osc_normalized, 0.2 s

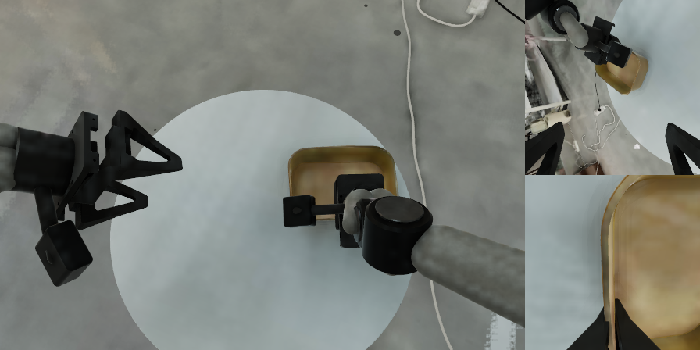R 483 -141 35, 15 0 -99, 99 1 15, 2. L 461 110 272, 5 -76 -64, -24 62 -75, 79. Base. Camera 298 -15 709, 36 2 -93, -1 -100 -3

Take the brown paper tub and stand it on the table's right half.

[0.000, 0.000, 0.000, 0.000, 0.000, 0.000, 0.47, 0.000, 0.000, 0.000, 0.000, 0.000, 0.000, -0.79, 0.000, 0.000, 0.000]
